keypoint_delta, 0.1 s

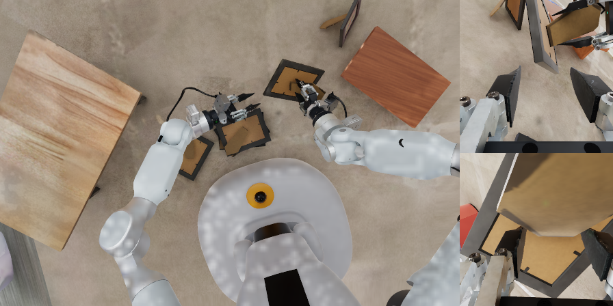R 222 987 22, -31 76 57, 12 63 -77, 50. L 74 977 -22, 88 31 36, 47 -54 -70, 46. Camera 1162, -1 98 -21, 100 1 0

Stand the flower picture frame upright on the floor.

R508507495487498483478454550 L499504513503463506507480507
